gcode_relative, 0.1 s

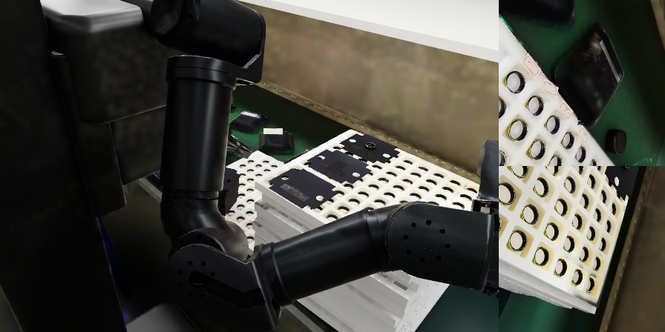R 257 -532 262, 71 41 -57, 49 -87 -2, 107. L 386 141 49, 60 -56 -57, -68 -73 1, 0. Camera -327 -683 707, 56 63 -54, 75 -66 0

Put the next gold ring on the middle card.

T2 G91 G1 X2.0 Y-2.7 Z-4.2
